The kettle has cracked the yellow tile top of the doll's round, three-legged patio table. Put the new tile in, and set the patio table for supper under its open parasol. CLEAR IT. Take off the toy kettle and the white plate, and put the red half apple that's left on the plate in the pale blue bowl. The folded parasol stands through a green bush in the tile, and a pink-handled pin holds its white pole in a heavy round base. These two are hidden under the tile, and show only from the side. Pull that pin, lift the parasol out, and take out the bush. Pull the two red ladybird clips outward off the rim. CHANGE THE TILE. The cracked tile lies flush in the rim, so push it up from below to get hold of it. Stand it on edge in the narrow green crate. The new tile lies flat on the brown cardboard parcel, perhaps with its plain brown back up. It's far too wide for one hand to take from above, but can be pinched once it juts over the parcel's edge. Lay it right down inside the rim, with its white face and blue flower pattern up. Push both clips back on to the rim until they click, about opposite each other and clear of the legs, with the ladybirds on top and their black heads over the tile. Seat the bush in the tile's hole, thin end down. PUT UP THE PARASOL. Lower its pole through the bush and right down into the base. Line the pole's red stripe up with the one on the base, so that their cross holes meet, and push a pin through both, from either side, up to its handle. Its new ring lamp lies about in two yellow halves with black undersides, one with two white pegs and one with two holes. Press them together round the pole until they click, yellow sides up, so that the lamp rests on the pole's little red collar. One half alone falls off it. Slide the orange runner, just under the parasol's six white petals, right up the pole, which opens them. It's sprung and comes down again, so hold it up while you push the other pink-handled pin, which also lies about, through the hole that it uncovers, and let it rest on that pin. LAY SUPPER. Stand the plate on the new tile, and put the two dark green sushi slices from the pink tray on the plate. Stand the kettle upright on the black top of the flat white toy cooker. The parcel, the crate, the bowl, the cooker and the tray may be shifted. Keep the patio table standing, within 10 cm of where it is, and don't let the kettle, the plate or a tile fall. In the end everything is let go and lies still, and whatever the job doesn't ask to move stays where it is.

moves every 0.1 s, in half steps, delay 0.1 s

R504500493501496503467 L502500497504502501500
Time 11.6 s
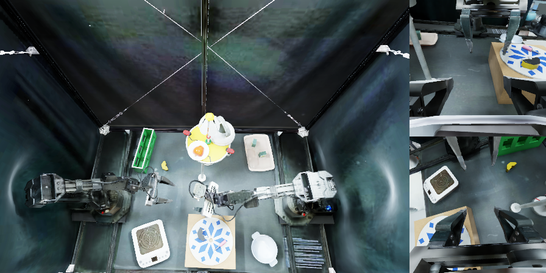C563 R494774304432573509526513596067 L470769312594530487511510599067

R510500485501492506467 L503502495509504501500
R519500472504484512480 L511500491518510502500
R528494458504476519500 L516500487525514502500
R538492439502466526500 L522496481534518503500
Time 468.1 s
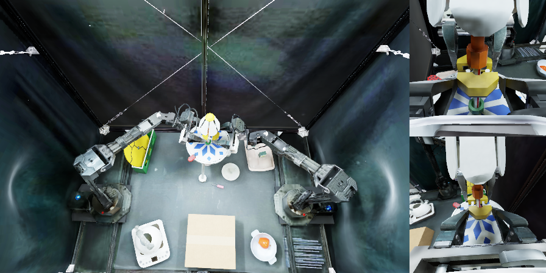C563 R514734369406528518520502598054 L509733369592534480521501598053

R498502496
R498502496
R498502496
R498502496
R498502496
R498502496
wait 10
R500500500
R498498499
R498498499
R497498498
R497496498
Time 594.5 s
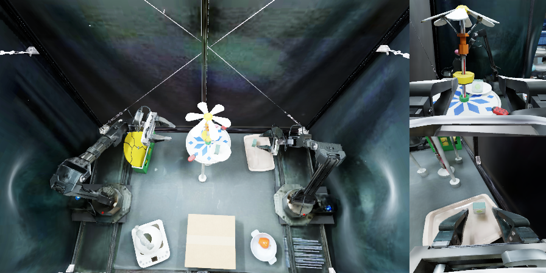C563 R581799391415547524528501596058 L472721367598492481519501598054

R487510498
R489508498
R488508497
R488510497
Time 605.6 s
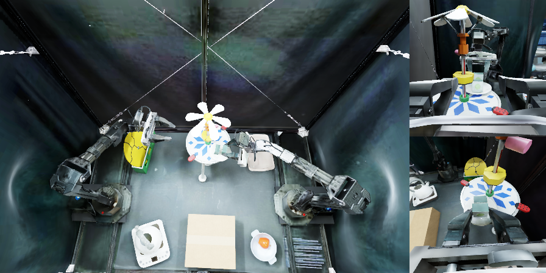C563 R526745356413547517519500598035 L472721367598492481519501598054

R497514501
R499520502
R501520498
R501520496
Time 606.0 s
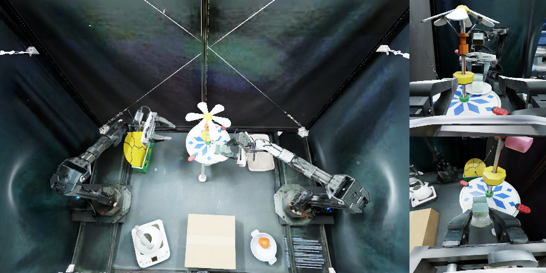C563 R525745356413546517520500598035 L472721367598492481519501598054

R504524498
R501524498
R501524498
R501520498
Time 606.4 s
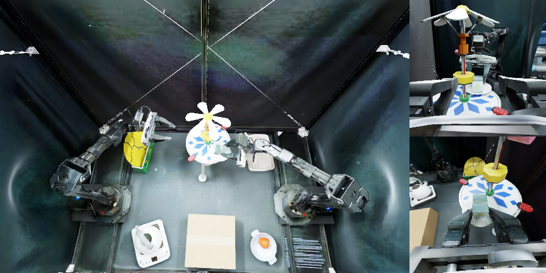C563 R525748356413546518520500598035 L472721367598492481519501598054

R502518497
R502516497
R504514498
R502514497
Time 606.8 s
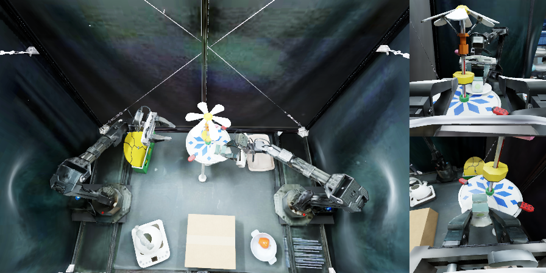C563 R525748357413545518520500598035 L472721367598492481519501598054

R502514497
R504512498
R503512495
R503514495
R503514495
R503516495
R503514495
R505516496
R505516496
R500500500500500500490
R500500500
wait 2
R500500500500500500522
R500502500500500500522
R501502498500500500518
hold
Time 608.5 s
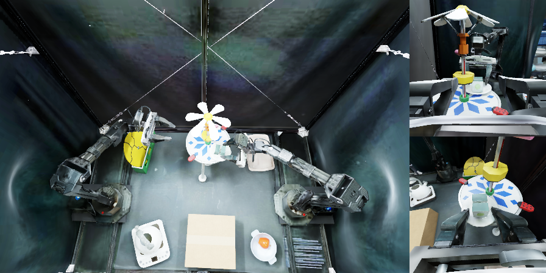C563 R525748357413545518520500598055 L472721367598492481519501598054

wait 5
R504500498
R506498499
R518490495
R528486494
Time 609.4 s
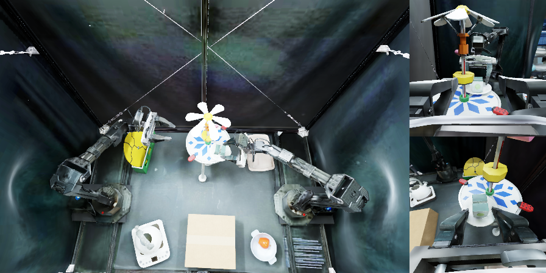C563 R525748356412545518520500598056 L472721367598492481519501598054

R546476492
R562470493
R567468489
R563474489
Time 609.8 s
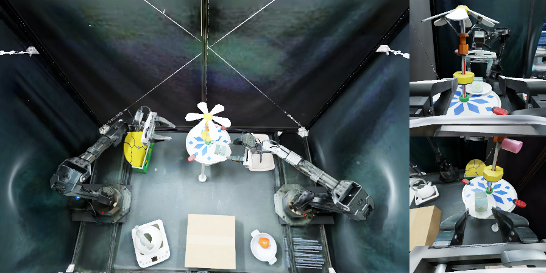C563 R532742354412544517519500598056 L472721367598492481519501598054

R553482489
R540490493
R532494495
R528498497
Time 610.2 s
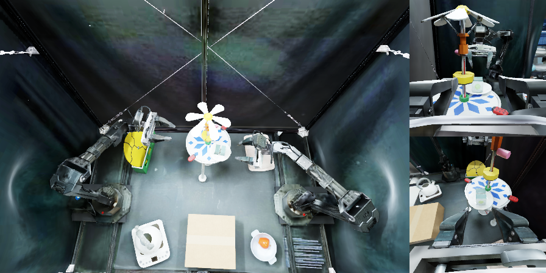C563 R540738351412544517519499598056 L472721367598492481519501598054

R526498498
R523500498
R519500501
R517502499
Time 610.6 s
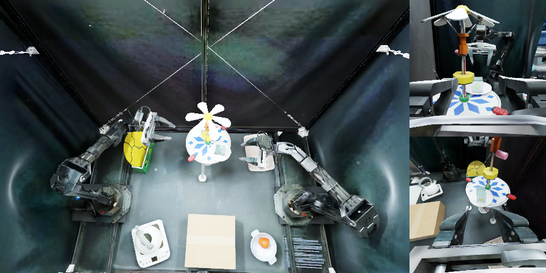C563 R544736350412544517519499598056 L472721367598492481519501598054

R512504503
R512506503
R512504503
R511506505
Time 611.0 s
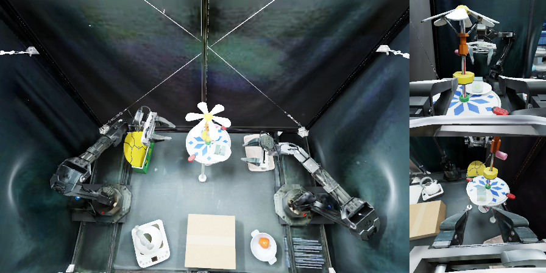C563 R546735349412544517519499598056 L472721367598492481519501598054

R507508504
R504508505
R504506505
R504508505
R504508505
R503508507
R503510507
R503508507
R503508507
R503508507
R503508507
R503508507
R503508507
R503508507
R501506506
R501508506
R501506506
R503508507
R503506507
R503508507
R503506507
R503508507
R503508507
R503508507
R503506507
R503506507
R503508507
R503508507
R501506506
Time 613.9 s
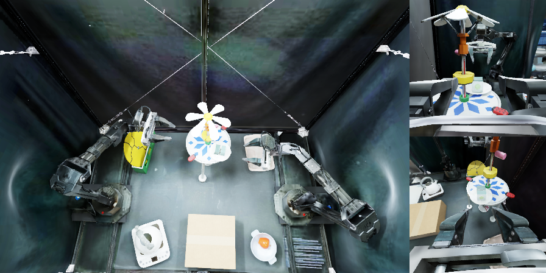C563 R547735349412544518519499598056 L472721367598492481519501598054

R499506504
R501506503
R501506503
R501504503
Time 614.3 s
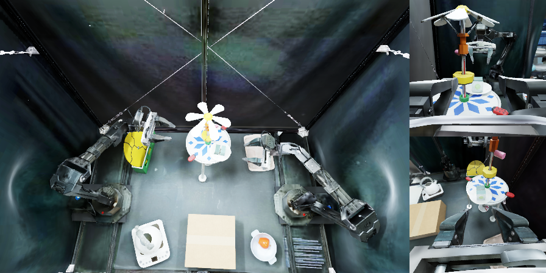C563 R547735349412544518519499598056 L472721367598492481519501598054

R499506502
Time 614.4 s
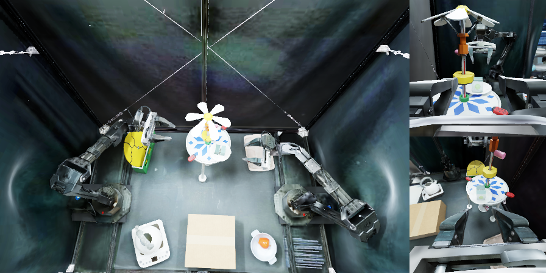C563 R547735349412544518519499598056 L472721367598492481519501598054

done
